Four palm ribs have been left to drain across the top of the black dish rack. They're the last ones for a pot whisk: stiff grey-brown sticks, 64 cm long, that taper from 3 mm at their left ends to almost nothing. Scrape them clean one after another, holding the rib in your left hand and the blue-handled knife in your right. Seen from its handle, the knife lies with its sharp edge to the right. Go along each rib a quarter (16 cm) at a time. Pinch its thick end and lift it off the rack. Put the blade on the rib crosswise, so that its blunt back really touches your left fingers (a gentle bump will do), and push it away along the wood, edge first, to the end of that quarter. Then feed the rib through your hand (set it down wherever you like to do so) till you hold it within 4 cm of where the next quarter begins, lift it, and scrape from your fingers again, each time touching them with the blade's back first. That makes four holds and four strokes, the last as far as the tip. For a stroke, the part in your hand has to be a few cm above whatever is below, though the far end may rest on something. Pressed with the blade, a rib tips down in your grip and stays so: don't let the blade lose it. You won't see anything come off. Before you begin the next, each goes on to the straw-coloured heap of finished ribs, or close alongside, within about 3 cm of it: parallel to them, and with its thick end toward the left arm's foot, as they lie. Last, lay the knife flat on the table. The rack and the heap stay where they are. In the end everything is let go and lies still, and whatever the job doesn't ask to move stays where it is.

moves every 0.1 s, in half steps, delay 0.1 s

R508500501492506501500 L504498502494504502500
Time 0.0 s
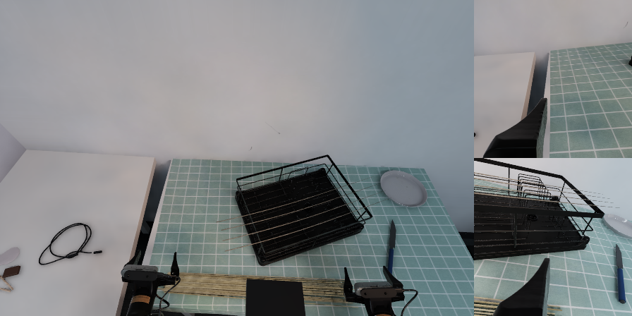C551 R598695303512534593597474497100 L441694314498531595599515497100

R516500501484510501500 L510496503486508507500
R532500504470520504490 L521488507473516514487
R545496507461526509490 L531482512465524518487
R557500512455532513488 L543478519457536521482
R563504516453532515493 L552480524455542519488
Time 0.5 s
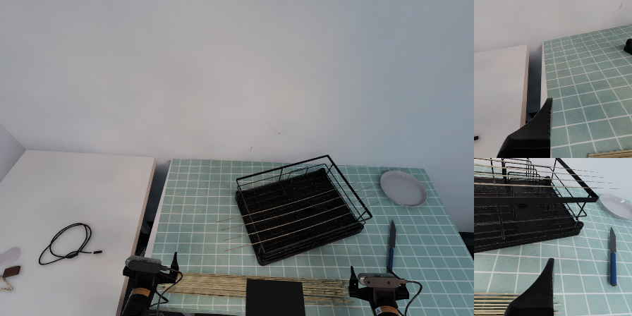C551 R604696303520551584597476491089 L444692315504545589596522485085

R571514519453532519490 L558480530455548515484
R575522519455532523493 L561482536457550513489
R579532519458530529490 L567482541463558509484
R585538518460532533493 L569484545464560504488
R589548512464530535490 L572488549470562500483
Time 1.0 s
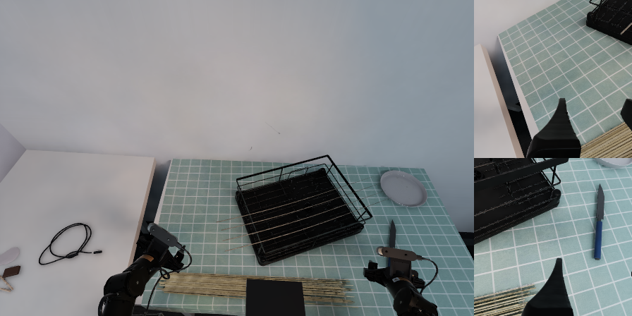C551 R619700306527578556595486473073 L455688322524571566582522447059

R589556508468528536493 L572490553472562498489
R572552503478522530493 L574494557475564492484
R556542500484516523500 L574496559479566487488
R530524500491510513500 L574500555485566485485
R514508501496504506500 L570504551487562481490
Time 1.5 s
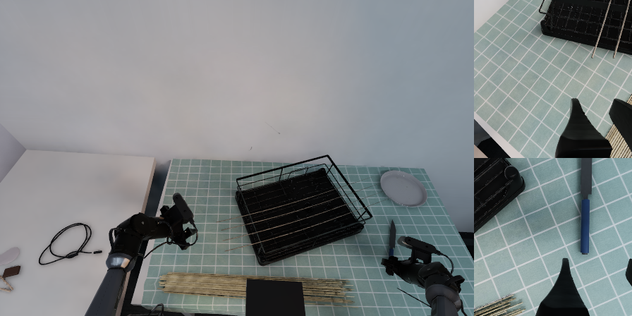C551 R634711307517592535591499458062 L467688334547580536552508415033

R504502500 L557502540493548482492
L544502527495536484500
L529498512497520490500
L520496503497512492500
L514496497498506494500
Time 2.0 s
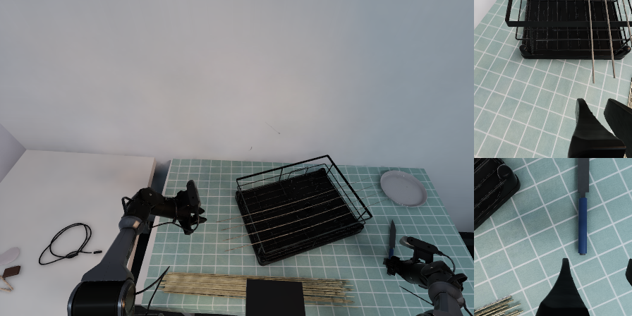C551 R635712307516593534590500457062 L474689342560577519528502404023

L512496497498504496500
L512496497
L512496497
L508496497
L506498498
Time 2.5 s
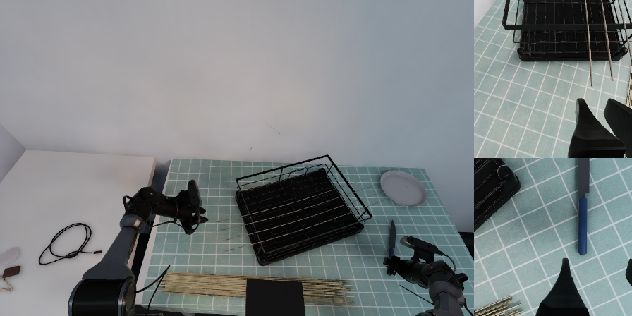C551 R635712307515593534590501457062 L475689342561577518527501404023

hold
hold
hold
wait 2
R509522517500500500491
R518544533500500500491
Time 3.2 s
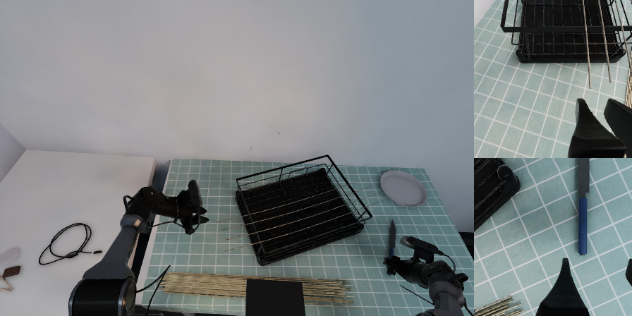C551 R635712307515593534590501457060 L476688342562576517526500403023

R530562550500502498484
R536568560502500496488
R530558552504500496488
R523546539504500496493
R516538529504500496491
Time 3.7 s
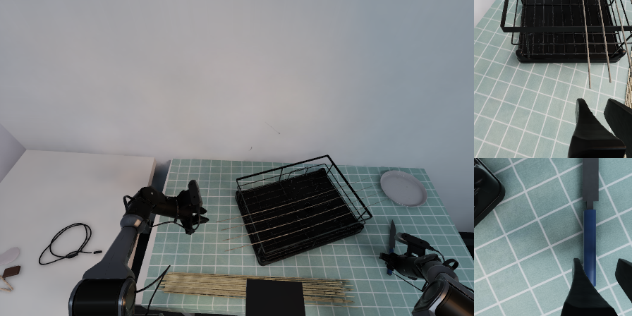C551 R639724314513594532590502456039 L476688342562576517526500403023

R512536525502500496494
R509522517502498496467
R505508512502498496469
R505500508502498496484
R502500504502500496486
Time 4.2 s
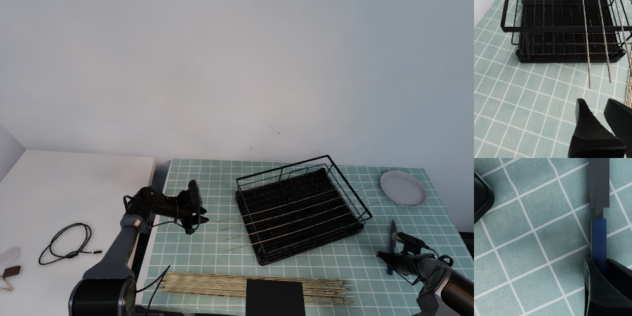C551 R641731318514593533590502456015 L476688342562576517526500404023

R502500504502500496486
R502500504502500496486
R500478502
R498458498
R498422498500498500490
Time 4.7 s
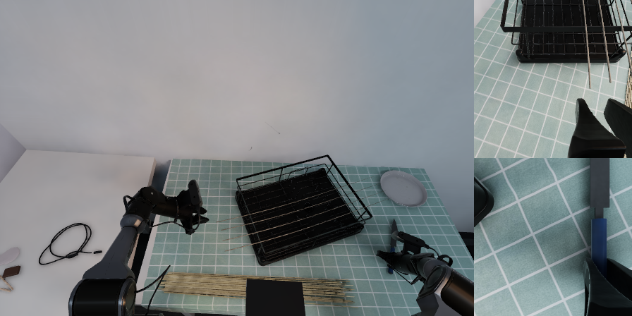C551 R642731319515593534590501456015 L476688342562576517526500404023

R500396500500494500490
R500360500498490502490
R498338496498488502490
R493326492498490502490
R489328489496490502490
